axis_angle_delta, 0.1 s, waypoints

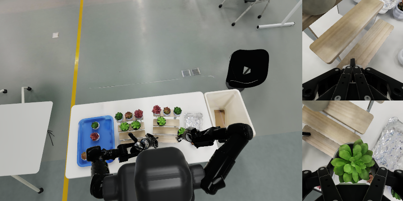R 289 -209 183, 30 15 -94, 46 -89 1, 70. L 288 -31 69, 37 -53 -76, -82 -57 0, 0. Camera 24 4 1356, 41 0 -91, -4 -100 -1

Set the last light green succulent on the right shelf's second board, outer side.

right position: 6.1 3.3 2.5; rotation: 0.72 0.12 0.68 0.5; gripper: 5.7
left position: -0.1 0.1 0.0; rotation: -0.52 -0.58 0.62 0.5
